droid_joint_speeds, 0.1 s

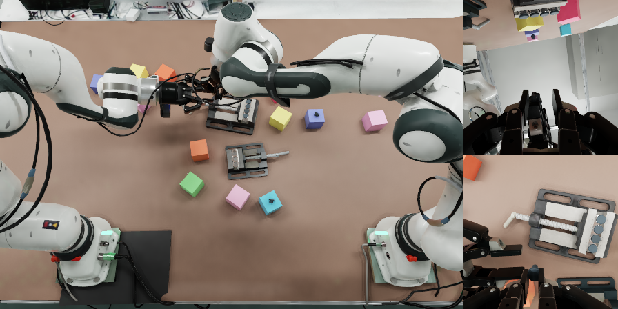R joints 36 35 20 -82 -6 124 54, 445 80 211, 0 17 -98, 1 -98 -17, 15. L joints -4 20 -19 -132 -103 117 -17, 459 111 190, 5 -98 -19, 98 1 17, 31. Camera -85 24 1035, 36 1 -93, 0 -100 -1

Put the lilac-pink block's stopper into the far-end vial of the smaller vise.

[0.01, -0.24, 0.04, -0.52, -0.03, 0.20, 0.05, 0.83, 0.02, -0.34, 0.09, -0.15, 0.33, 0.21, -0.22, 0.66]
